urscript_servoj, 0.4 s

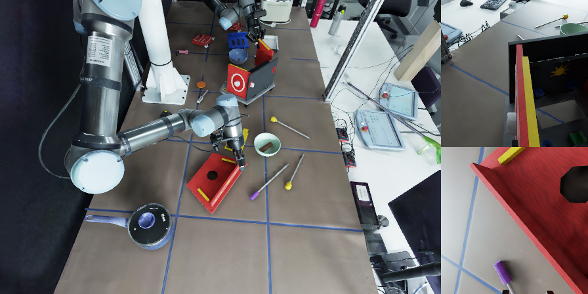R joints 49 -97 114 -82 96 -149, 464 -599 129, 25 -37 -90, -25 87 -43, 41. L joints -45 -112 -95 -150 -113 -21, 549 175 218, 36 -60 -71, -85 -52 1, 9. Camera 404 -1125 1024, -3 57 -82, 100 7 1
servoj([0.8525, -1.6960, 1.9961, -1.4258, 1.6757, -2.6025]) # right
rq_move(137) # right
servoj([-0.7897, -1.9502, -1.6662, -2.6093, -1.9666, -0.3602]) # left
rq_move(229) # left

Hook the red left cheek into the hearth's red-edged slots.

rq_move(138) # right
servoj([-0.7859, -1.9556, -1.6592, -2.6141, -1.9642, -0.3619]) # left
rq_move(255) # left
